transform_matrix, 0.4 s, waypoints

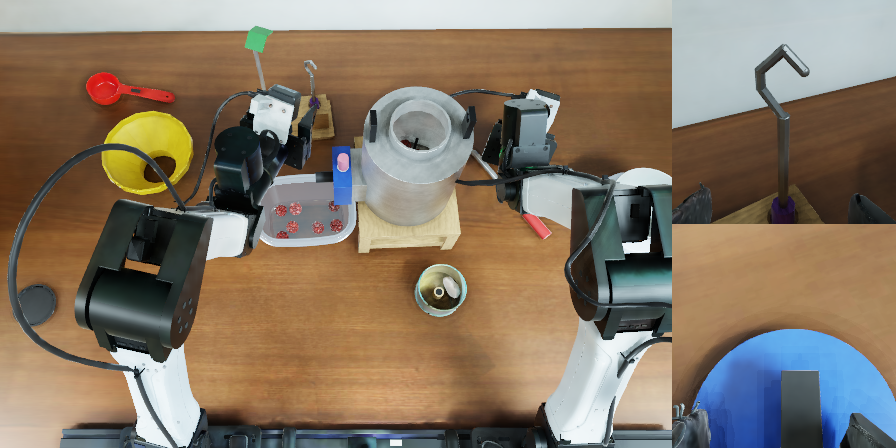R 511 -270 36, 70 -27 -67, -35 -94 1, 41. L 508 106 138, 91 -37 -19, -38 -93 1, 55. Camera 30 33 898, 35 1 -94, 1 -100 -1
right matrix: 0.628 -0.349 0.695 0.511 -0.226 -0.937 -0.266 -0.270 0.744 0.010 -0.668 0.036; gripper: 0.041
left matrix: 0.183 -0.380 0.907 0.508 -0.062 -0.925 -0.375 0.106 0.981 0.013 -0.193 0.138; gripper: 0.055

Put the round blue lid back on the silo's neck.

right matrix: 0.623 -0.347 0.701 0.513 -0.225 -0.938 -0.264 -0.275 0.749 0.006 -0.662 0.036; gripper: 0.042
left matrix: 0.176 -0.380 0.908 0.508 -0.062 -0.925 -0.375 0.105 0.982 0.009 -0.186 0.143
